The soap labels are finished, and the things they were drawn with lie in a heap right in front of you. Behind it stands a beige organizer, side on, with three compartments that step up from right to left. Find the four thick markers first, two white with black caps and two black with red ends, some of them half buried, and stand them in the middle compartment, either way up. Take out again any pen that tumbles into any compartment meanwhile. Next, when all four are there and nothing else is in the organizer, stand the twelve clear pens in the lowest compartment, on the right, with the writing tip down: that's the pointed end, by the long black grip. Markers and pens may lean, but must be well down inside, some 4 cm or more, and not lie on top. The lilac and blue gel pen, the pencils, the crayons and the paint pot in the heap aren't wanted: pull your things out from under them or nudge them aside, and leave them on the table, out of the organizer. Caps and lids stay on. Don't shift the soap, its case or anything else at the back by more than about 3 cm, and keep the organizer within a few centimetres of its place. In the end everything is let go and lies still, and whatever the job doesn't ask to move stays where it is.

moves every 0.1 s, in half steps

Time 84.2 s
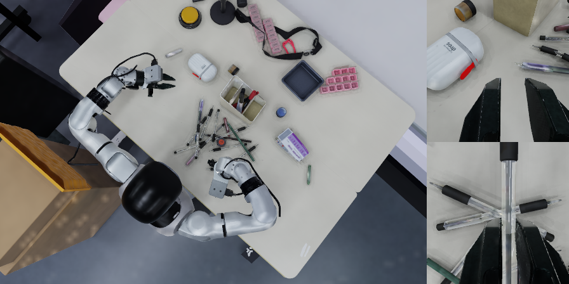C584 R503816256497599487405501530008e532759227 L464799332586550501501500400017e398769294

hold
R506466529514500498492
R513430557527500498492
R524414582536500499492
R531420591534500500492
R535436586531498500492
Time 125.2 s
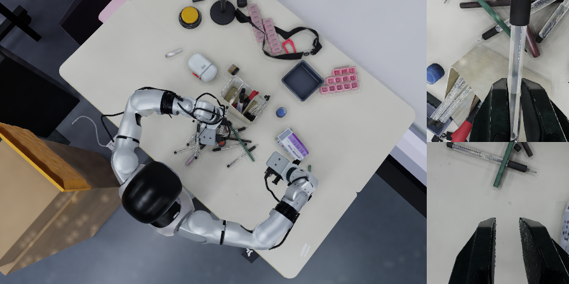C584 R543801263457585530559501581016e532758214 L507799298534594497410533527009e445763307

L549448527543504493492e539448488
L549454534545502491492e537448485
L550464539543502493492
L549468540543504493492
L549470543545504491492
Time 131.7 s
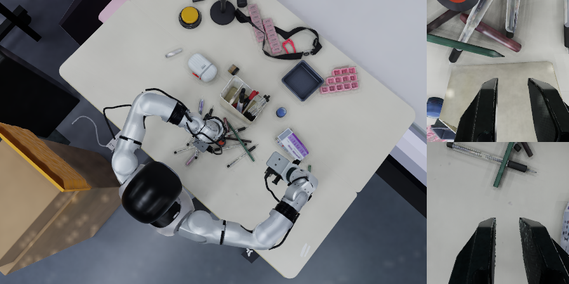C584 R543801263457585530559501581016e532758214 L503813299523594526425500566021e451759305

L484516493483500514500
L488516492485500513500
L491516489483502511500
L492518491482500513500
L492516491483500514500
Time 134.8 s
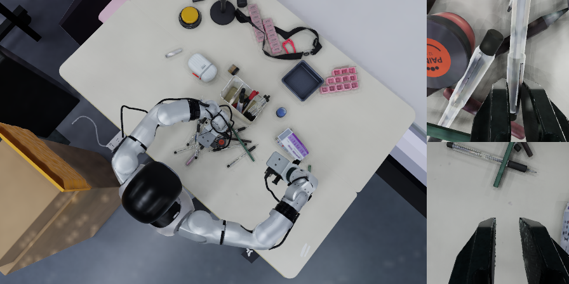C584 R543801263457585530559501581016e532758214 L500831296497600495424501565009e461769299

L498502501501502502492
L498502501501500502492
L499484498
L498466501
L500436497
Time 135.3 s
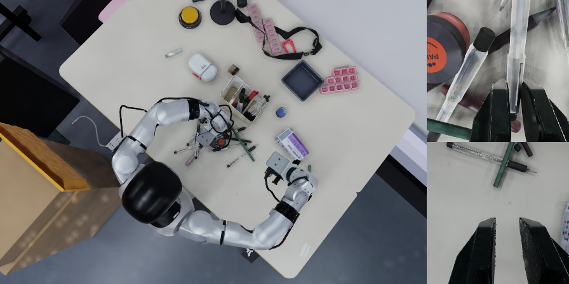C584 R543801263457585530559501581016e532758214 L500828297495600497425499566009e461767299

L506416495
L505438491
L504472489
L503490495
L504492499
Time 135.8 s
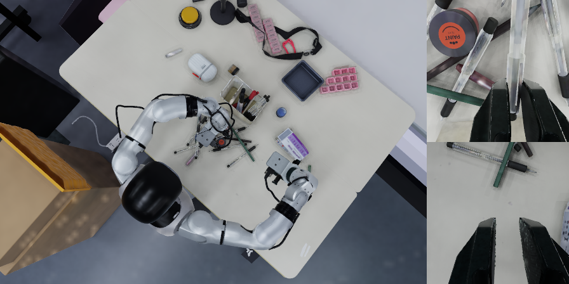C584 R543801263457585530559501581016e532758214 L500819296495600496425499566009e459762301

L504492499
L504492499
L503494500
L503496500
hold
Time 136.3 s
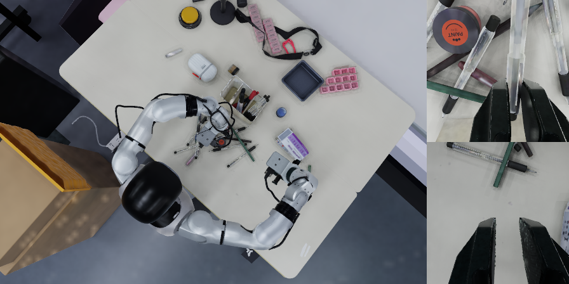C584 R543801263457585530559501581016e532758214 L500819296496600496424500565009e459761301

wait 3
L512456498511500488492
L524410498523500478492
L537388501531500472492
L542394504531500472492
L548406517533498470492
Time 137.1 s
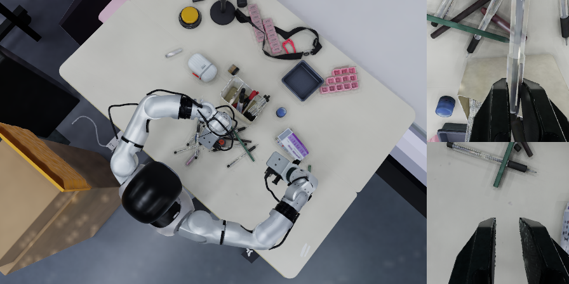C584 R543801263457585530559501581016e532758214 L507799297514598514425501566009e457750301

L554412528534498469492
L558422538534498469492
L560430541534498469492e511466478
L560440547536496468492e510474481
L556450552536494468492
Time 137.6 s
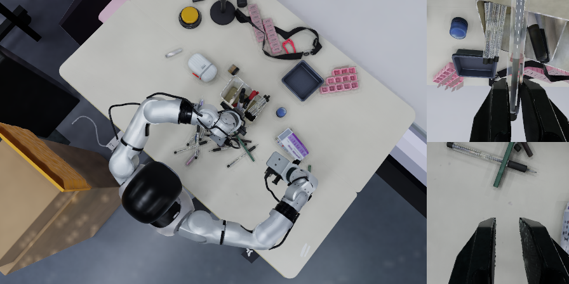C584 R543801263457585530559501581016e532758214 L520782304536585538425502566009e459742297

L553462555536494468492
L553464552537496467492
L548468549538496468492
L543474545540496467492
L536484540538498468492
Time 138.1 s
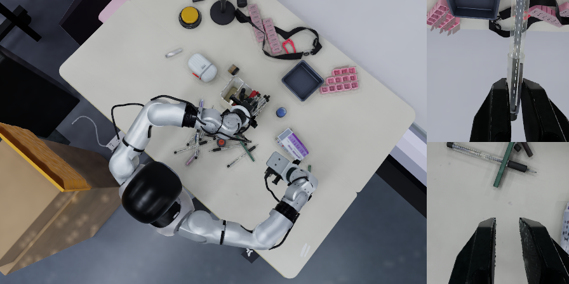C584 R543801263457585530559501581016e532758214 L530776312552562558424502565009e461744296

L531490537538498468492
L526492528539498465492
L522494523539498465492
L514510517530500473492
L507526512520500483492
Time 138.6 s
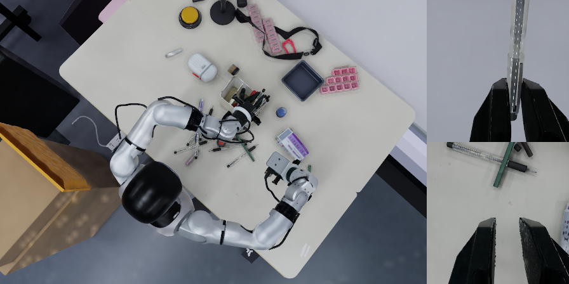C584 R543801263457585530559501581016e532758214 L534779317561536570424503565009e463751297

L501534507512500493492
L498534501507500496492
L494548499
L493560495
L493558495
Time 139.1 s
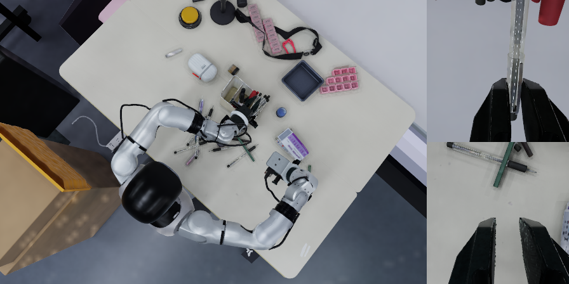C584 R543801263457585530559501581016e532758214 L533791316562534571424503565009e464759297

L497532500
L497522503505500496492
L498524501
L497530500
L498522501
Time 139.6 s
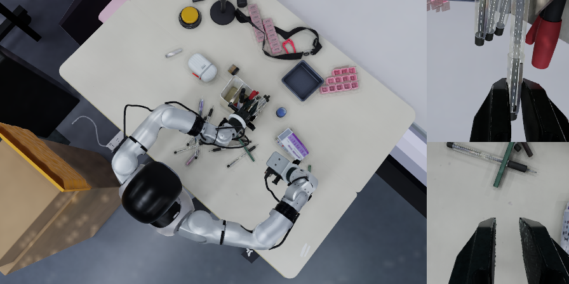C584 R543801263457585530559501581016e532758214 L532798316561533572423503564009e464764297

L498516501
L500514500
L500516500
L500516500
L500514500
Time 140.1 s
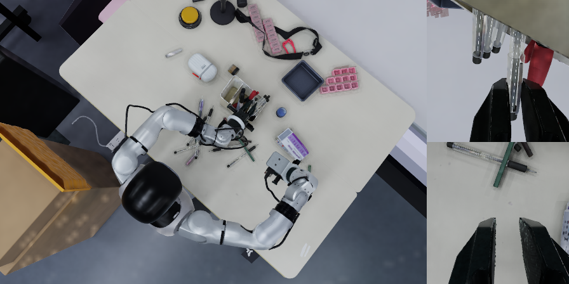C584 R543801263457585530559501581016e532758214 L531802316561533572423503564009e464767296

L500510500
L500504500
hold
hold
hold
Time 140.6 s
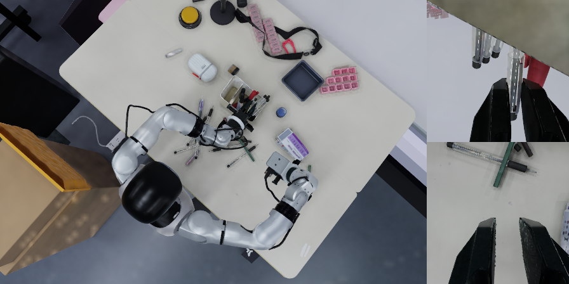C584 R543801263457585530559501581016e532758214 L531803316561533572423503564009e464768296

L503500500504502499514
L503500500503502500508
hold
hold
hold
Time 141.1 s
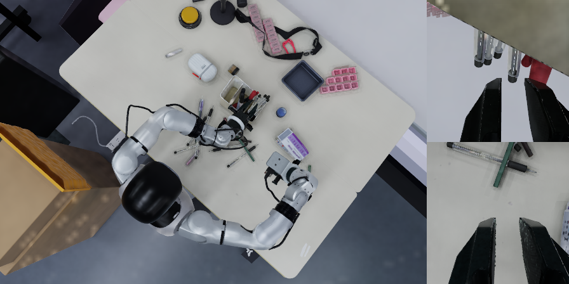C584 R543801263457585530559501581016e532758214 L532803316562532572424503565016e464768296

hold
hold
L482484481
L467468463
L461466449493500501507
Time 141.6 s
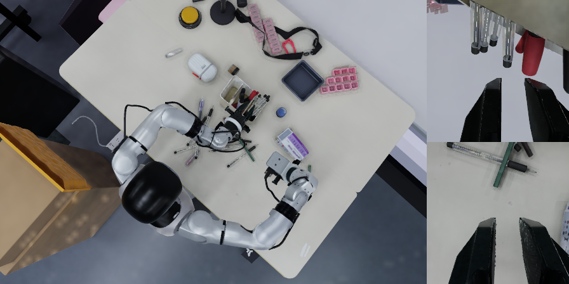C584 R543801263457585530559501581016e532758214 L528799313561531572423502564017e463765297

L462474448487498506507
L467488460473494512500
L473498470464490517500
L474508475458488519500
L473508473457486520500
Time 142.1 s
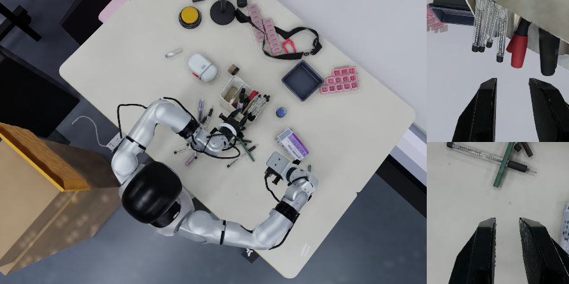C584 R543801263457585530559501581016e532758214 L521797307553551568419507558022e461759299

L469508471455486521500
L467508470457486523500
L465510467458486522500e494470499
L463510465458486522500e496470498
L458516465459484523500
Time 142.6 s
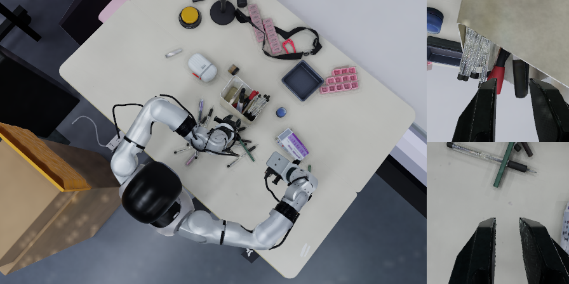C584 R543801263457585530559501581016e532758214 L514799301535577554411508546022e459754300

L454520463458482524500
L451518457461482525500
L447520455459482526500e493484501
L441524450462480526500e494484499
L434528451465478529500
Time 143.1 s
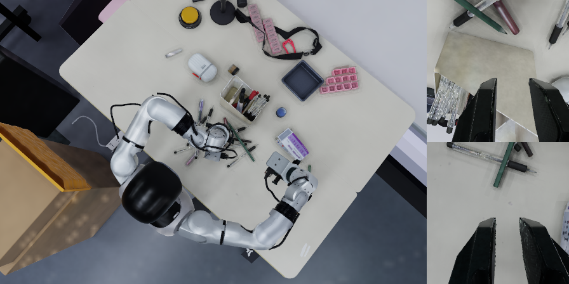C584 R543801263457585530559501581016e532758214 L504803293513593534405502531022e458752300

L429536449471478531500
L431534451477478529500
L444526458484482524500e509492492
L451528463494484521500e520486483
L456530472502486522500
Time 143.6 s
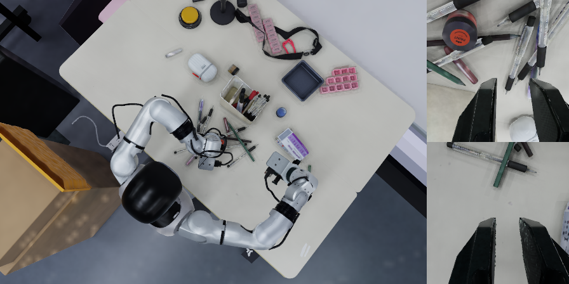C584 R543801263457585530559501581016e532758214 L492809285492597524402488518022e460751299

L458532475504488520500
L468524483506490516500
L472518485503492513500e519490479
L477518488507492512500e522486474
L479518494510494512500
